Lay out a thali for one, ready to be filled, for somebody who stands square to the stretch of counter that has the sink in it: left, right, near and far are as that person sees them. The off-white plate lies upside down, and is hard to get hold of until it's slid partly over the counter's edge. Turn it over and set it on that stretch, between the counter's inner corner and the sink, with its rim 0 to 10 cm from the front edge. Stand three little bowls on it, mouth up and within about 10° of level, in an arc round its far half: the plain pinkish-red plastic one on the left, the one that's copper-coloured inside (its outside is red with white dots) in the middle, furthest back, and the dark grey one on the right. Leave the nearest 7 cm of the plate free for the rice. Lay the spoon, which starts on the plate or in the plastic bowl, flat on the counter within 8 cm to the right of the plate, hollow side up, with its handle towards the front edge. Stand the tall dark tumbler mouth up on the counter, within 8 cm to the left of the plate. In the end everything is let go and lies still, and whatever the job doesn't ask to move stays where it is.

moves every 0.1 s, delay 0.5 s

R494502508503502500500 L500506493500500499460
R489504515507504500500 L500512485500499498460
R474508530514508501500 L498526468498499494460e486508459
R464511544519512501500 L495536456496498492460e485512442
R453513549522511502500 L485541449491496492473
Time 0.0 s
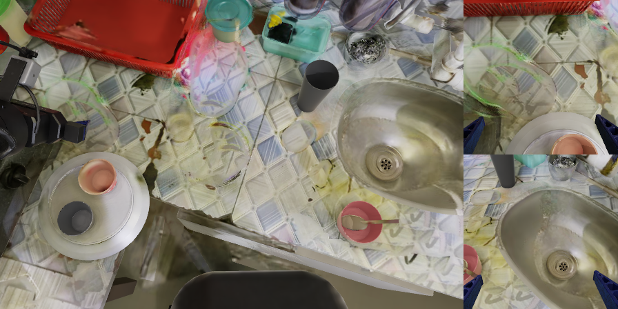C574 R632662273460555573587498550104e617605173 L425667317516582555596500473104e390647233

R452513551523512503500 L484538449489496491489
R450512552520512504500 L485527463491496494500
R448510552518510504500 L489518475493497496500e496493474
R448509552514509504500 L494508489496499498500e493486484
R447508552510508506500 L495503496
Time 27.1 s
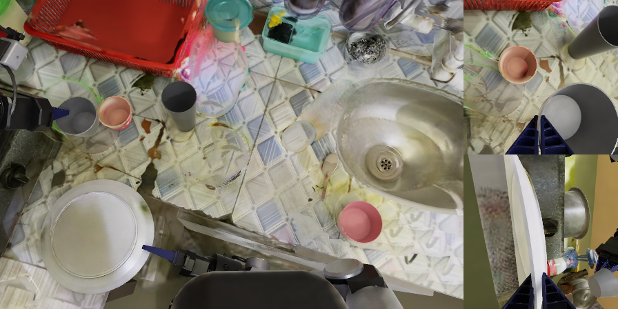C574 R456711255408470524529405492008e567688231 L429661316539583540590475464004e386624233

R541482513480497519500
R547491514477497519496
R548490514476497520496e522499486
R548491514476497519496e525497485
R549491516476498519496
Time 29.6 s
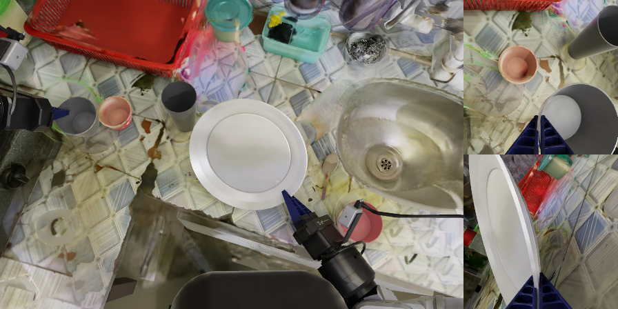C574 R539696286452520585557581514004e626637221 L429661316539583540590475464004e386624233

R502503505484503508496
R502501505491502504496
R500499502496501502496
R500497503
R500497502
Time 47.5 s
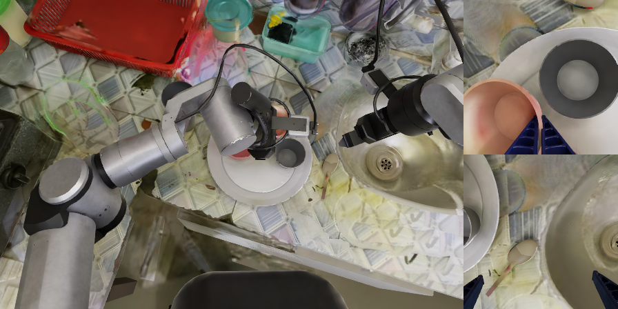C574 R579687314481597516592512538102e615610247 L535705318548586517495522403005e448645272

L499502499500500500513
hold
hold
hold
hold
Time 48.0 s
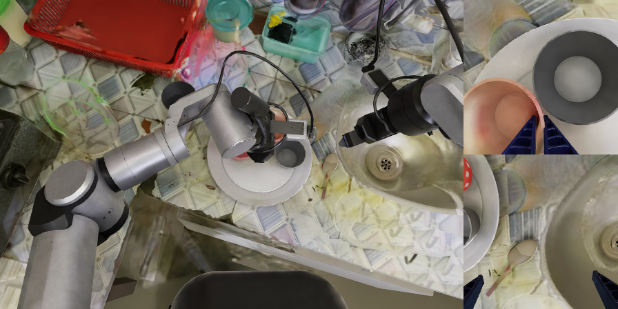C574 R579687314481597516592512538102e615610247 L536708318548586516495521402020e449648271

hold
L497493499
L494486499
L485472501500499500500
L477462503
L464459513500496500500
L454461519500493500500
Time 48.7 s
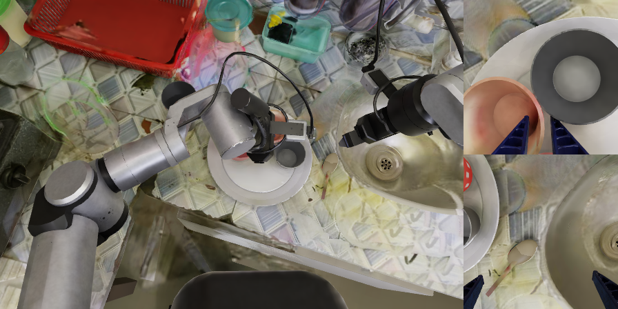C574 R579687314481597516592512538102e615610247 L535708318548586516495521402022e447647271

L448463524501491500500
L447464524501491499500
L446465524500491499540
L446465524500491500540
L453469522501492500540
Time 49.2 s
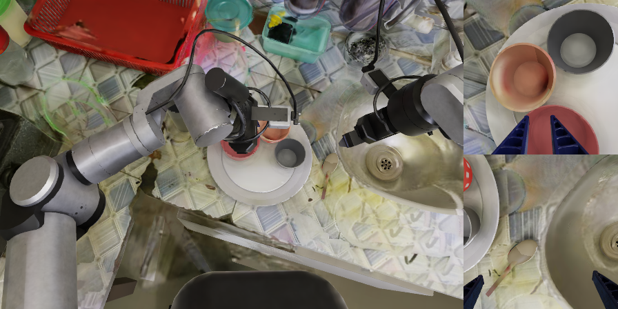C574 R579687314481597516592512538102e615610247 L519691322546587519501520402022e437640271

L460472519501493500540
L476484511500496500535
L489492506500498499519
L497498501499500499506
L498498501
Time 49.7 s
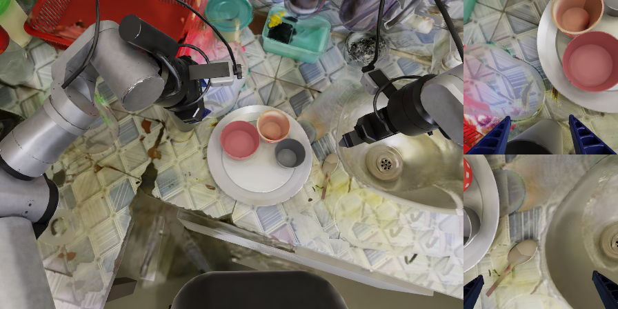C574 R579687314481597516592512538102e615610247 L491674333543586527517521404068e423632269

hold
hold
hold
hold
hold
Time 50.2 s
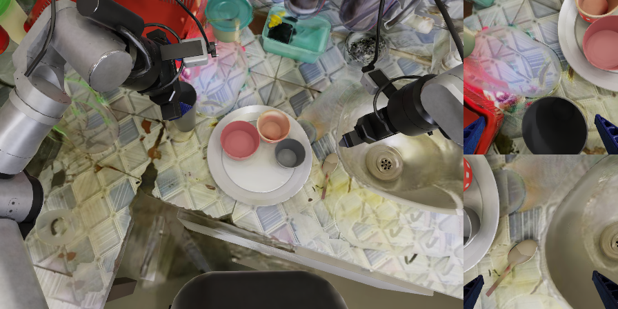C574 R579687314481597516592512538102e615610247 L484670336542586528521521404103e420629268

hold
hold
hold
hold
hold
hold
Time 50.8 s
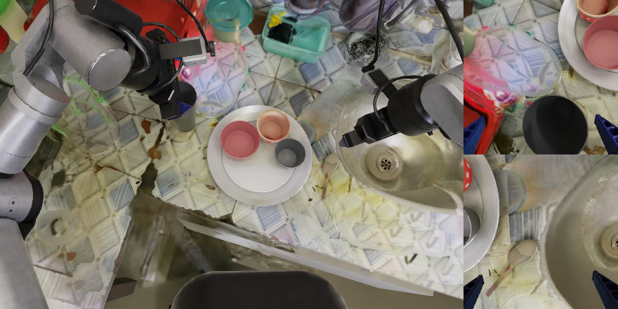C574 R579687314481597516592512538102e615610247 L484670336542586528520521404103e420629268

hold
hold
hold
hold
hold
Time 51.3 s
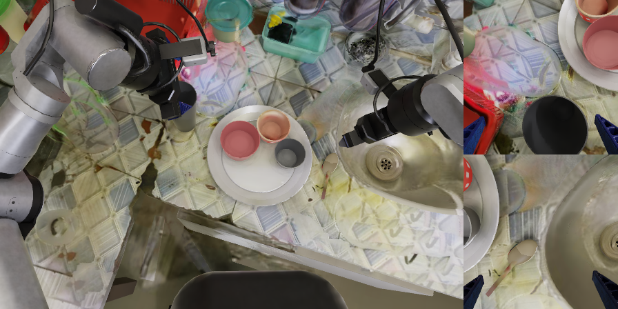C574 R579687314481597516592512538102e615610247 L484670336542586528520521404103e420629268

hold
hold
hold
hold
hold
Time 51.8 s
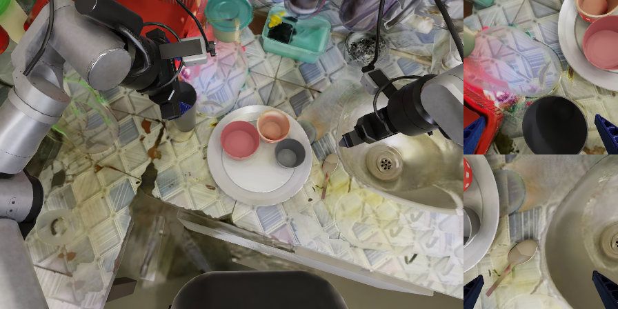C574 R579687314481597516592512538102e615610247 L484670336542586528520521404103e420629268

done
